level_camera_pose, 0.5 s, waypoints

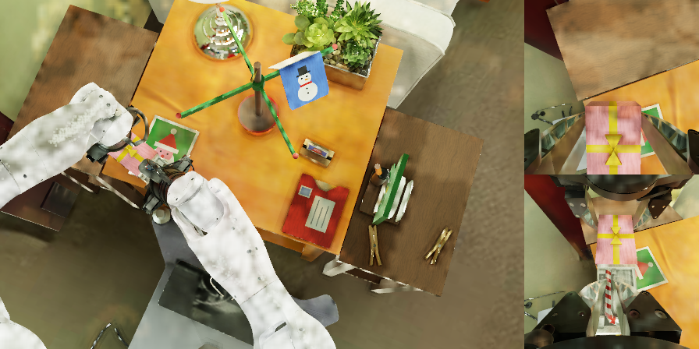R -237 1250 270, -44 83 34, 62 1 79, 17. L -333 1254 361, -16 98 12, 62 0 78, 72. Camera 1336, 0 98 22, 100 0 0
R441813318456583534562501579017 L417813340484598512562500578072

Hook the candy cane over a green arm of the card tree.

R439814319455583534561501579000 L417813340484598512562500578031
